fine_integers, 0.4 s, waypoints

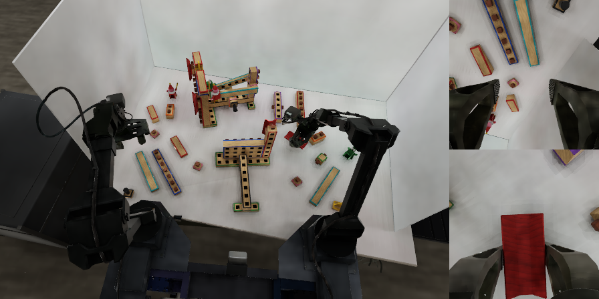R 417 -229 41, 15 20 -97, 77 -63 -1, 43. L 226 355 257, 17 4 -99, -32 95 -1, 55. Camera -197 31 996, 50 3 -87, 7 -100 1
41708,-22944,4057,-27124,-12855,-3400,4350,22623,35533,25713,-4776,29317,229,5457

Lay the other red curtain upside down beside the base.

35048,-28404,11012,-27623,-6189,-2789,0,29602,24936,27469,-10637,27847,-3438,5318
